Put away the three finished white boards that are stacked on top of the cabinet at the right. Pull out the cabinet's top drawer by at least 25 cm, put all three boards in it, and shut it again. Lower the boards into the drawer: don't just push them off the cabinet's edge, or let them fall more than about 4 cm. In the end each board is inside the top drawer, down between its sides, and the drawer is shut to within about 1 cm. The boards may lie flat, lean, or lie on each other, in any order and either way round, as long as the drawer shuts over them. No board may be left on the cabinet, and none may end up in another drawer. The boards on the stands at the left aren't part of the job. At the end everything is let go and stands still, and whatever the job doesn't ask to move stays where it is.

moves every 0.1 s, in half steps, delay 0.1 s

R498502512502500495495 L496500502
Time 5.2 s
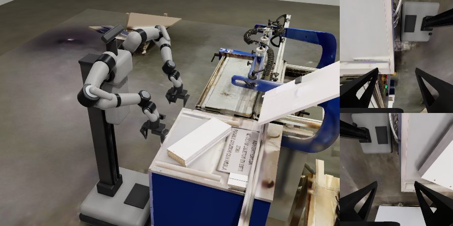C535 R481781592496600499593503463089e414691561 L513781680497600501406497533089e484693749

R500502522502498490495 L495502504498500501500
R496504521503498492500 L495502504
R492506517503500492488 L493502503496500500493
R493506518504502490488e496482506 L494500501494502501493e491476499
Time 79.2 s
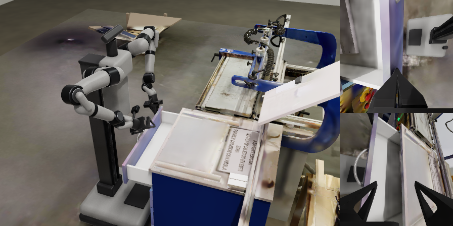C535 R473784622562563547578443473090e397691562 L481812693517591463409529530000e470696758

L542492480496502491500
L542492480496502491500
L544492481496502491500
L543492479496502491500
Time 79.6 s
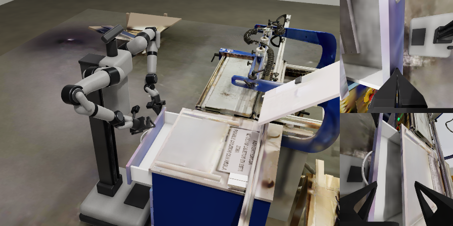C535 R473784622562563547578443473090e397691562 L487812691520590462410533530000e472697757

L542492480498502490500
L542492480498502490500
L539492479497502493500
L540492481497500493500
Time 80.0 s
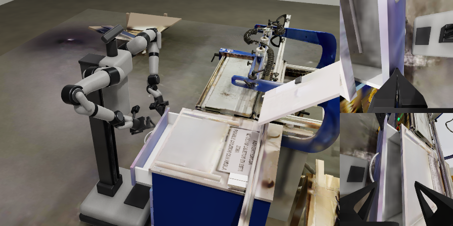C535 R473784622562563547578443473090e397691562 L493812689524589462412536530000e474699756

L540492481497502493500
L539492479496502491500
L541492478496502491500
L542492480496502491500
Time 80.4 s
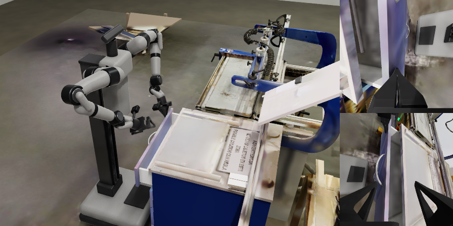C535 R473784622562563547578443473090e397691562 L498812687526588461413539529000e475700755

L540490481497502493500
L530490483498502494500
L532492482498502494500
L534492483
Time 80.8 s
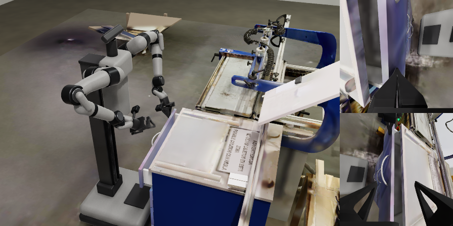C535 R473784622562563547578443473090e397691562 L503812685528588461413541529000e476701754

L536492483
L534492483
L530492483
L528492484
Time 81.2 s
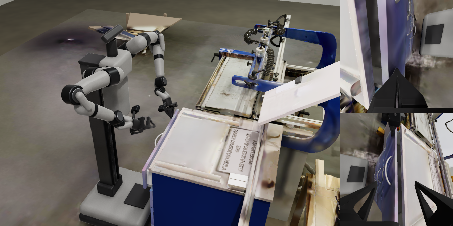C535 R473784622562563547578443473090e397691562 L507812684529588461414541529000e478702754

L521492487
L519492488
L519492488
L522492486
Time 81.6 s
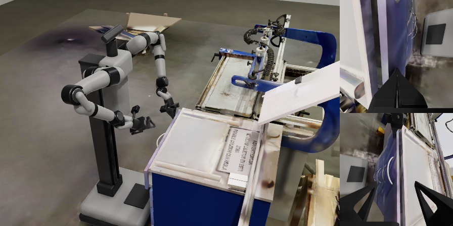C535 R473784622562563547578443473090e397691562 L509812683529588461414541529000e478703753

L522492486
L521492487
L519492488
L517492488
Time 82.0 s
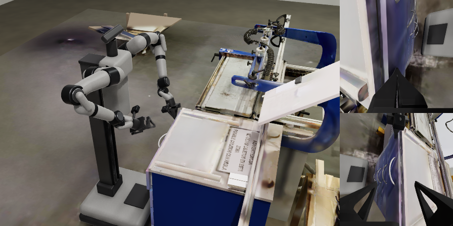C535 R473784622562563547578443473090e397691562 L512812683529587461414541529000e479703753

L517492488
L517492488
L519492488
L519492488
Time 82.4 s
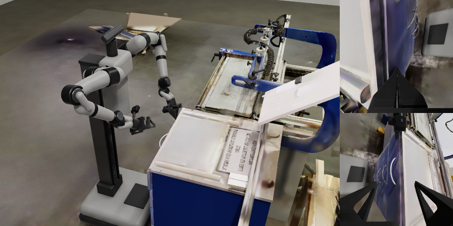C535 R473784622562563547578443473090e397691562 L513812682529587461414541529000e479704753

L515492489e497506503
L515492489e497506503
L513492490
L514492492
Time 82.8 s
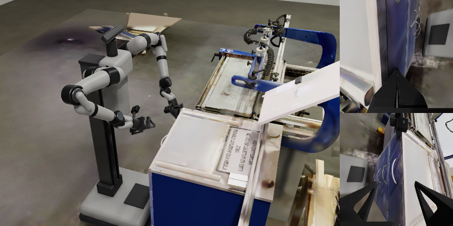C535 R473784622562563547578443473090e397691562 L515812681529587461414541529000e479704753

L516492491
L515492489
L515492489
L515492489
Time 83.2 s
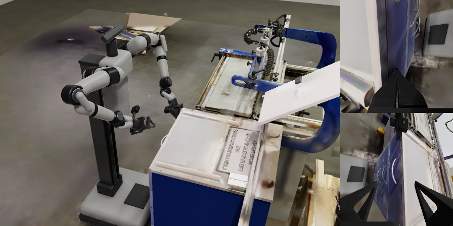C535 R473784622562563547578443473090e397691562 L515812681528588461413540529000e479704753

L515492489
L515492489
L515492489
L515492489
L515490489496502495500
L504480494496502495514
L491470499498500494507
L475452502498502494508
L464446513
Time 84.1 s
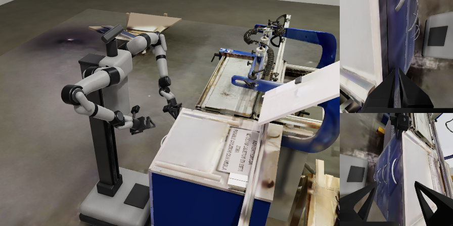C535 R473784622562563547578443473090e397691562 L511806680529586458414543529007e476699754

L460436519507500506531
L462424514512498512531
L465410504511498515540
L462408508512498517536
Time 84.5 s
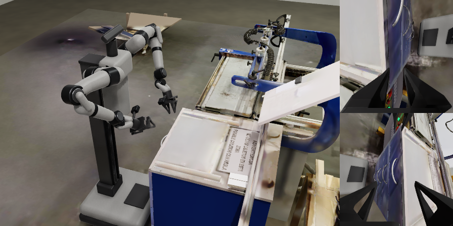C535 R473784622562563547578443473090e397691562 L502790681521591464411533531055e469687757

L467422510513498516540
L477434508511498511527
L485466506505498507514
L502484504
